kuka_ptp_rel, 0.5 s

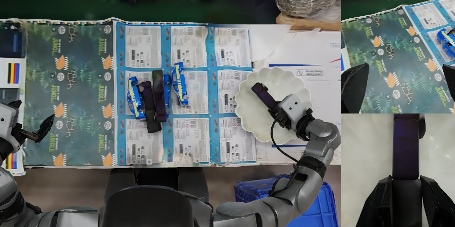R joints -18 -52 -5 52 7 -11 66, 262 -348 41, 51 39 -77, 69 -72 9, 29. L joints 2 51 53 -40 -8 82 -74, 228 279 198, 73 -33 -60, -37 -93 6, 80. Camera 143 3 872, 12 -5 -99, 0 -100 5

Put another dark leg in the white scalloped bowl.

R: PTP_REL {A1 0.39, A2 0.01, A3 0.00, A4 -0.65, A5 -0.10, A6 0.20, A7 -0.42}
R: GRIP(40.5)
